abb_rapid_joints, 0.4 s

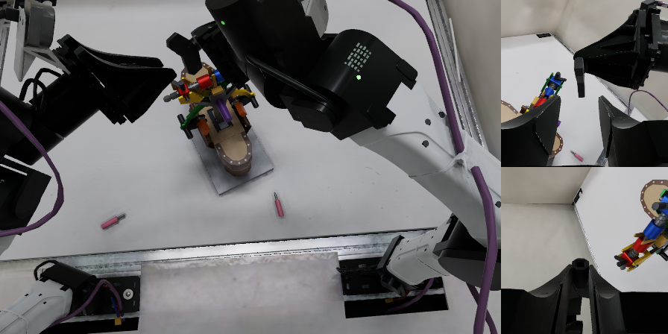R joints 52 91 110 -52 28 90, 309 11 386, 82 30 -48, -33 -42 -84, 18. L joints -24 56 56 5 27 -32, 267 80 383, 62 -78 8, -70 -51 50, 44. Camera -30 -28 804, 33 -1 -94, -7 -100 -1
T_ROB_R: MoveAbsJ [51.8,90.9,109.8,-51.6,27.7,90.1], vmax, fine, tool0;
T_ROB_R: g_MoveTo 17.7;
T_ROB_L: MoveAbsJ [-24.2,56.4,55.8,5.3,26.8,-32.5], vmax, fine, tool0;
T_ROB_L: g_MoveTo 44.1;

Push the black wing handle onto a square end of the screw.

T_ROB_R: MoveAbsJ [51.8,91.2,110.5,-50.0,28.9,90.9], vmax, fine, tool0;
T_ROB_R: g_MoveTo 0.0;
T_ROB_L: MoveAbsJ [-24.7,56.6,56.6,5.5,26.7,-31.8], vmax, fine, tool0;
T_ROB_L: g_MoveTo 43.6;
